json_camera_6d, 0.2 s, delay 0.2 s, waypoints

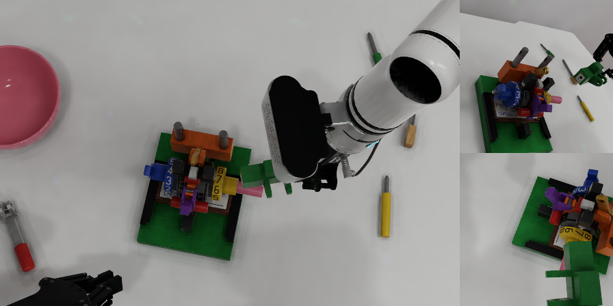R 85 16 922, -26 30 92, -17 -95 26, 22. L -135 146 859, 73 -25 63, 68 23 -70, 12. Camera 1035, 0 -30 -95
{"right": {"position": [0.085, 0.016, 0.922], "rotation": [-0.951, 0.089, -0.296, -0.170, -0.951, 0.258], "gripper": 0.022}, "left": {"position": [-0.135, 0.146, 0.859], "rotation": [-0.034, -0.940, -0.339, 0.682, 0.226, -0.696], "gripper": 0.012}}

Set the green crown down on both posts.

{"right": {"position": [0.037, -0.017, 0.900], "rotation": [-0.966, -0.041, -0.256, -0.031, -0.962, 0.272], "gripper": 0.000}, "left": {"position": [-0.135, 0.146, 0.859], "rotation": [-0.033, -0.940, -0.339, 0.682, 0.227, -0.695], "gripper": 0.010}}
